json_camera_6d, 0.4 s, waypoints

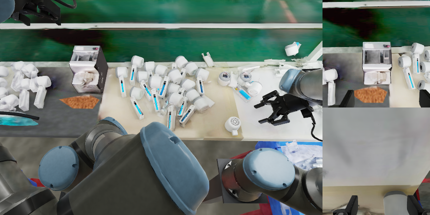R 416 29 788, -65 38 65, -1 86 -52, 70. L -343 -250 540, 3 3 100, 100 0 -3, 88. Camera 753, 0 -51 -86
{"right": {"position": [0.416, 0.029, 0.788], "rotation": [0.757, 0.346, 0.554, -0.013, 0.856, -0.516], "gripper": 0.070}, "left": {"position": [-0.343, -0.250, 0.540], "rotation": [-0.001, -0.999, 0.033, 1.000, -0.002, -0.026], "gripper": 0.088}}

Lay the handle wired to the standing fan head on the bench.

{"right": {"position": [0.532, -0.042, 0.818], "rotation": [0.986, 0.116, 0.124, -0.037, 0.859, -0.511], "gripper": 0.057}, "left": {"position": [-0.343, -0.250, 0.540], "rotation": [-0.001, -0.999, 0.033, 1.000, -0.002, -0.026], "gripper": 0.088}}
